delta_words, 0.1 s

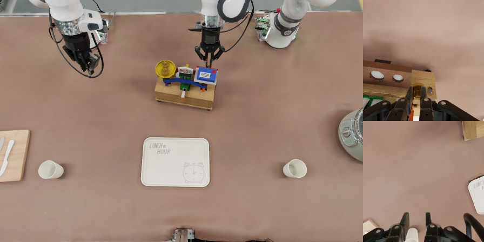R -357 712 449, -11 96 -24, 90 0 -43, 25. L 108 897 586, 0 87 -49, 100 1 1, 11. Camera 1050, -2 94 33, 100 2 0

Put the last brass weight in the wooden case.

R right 0 open 1 L left 42 down 15 near 17 cw 7 tipright 1 close 11
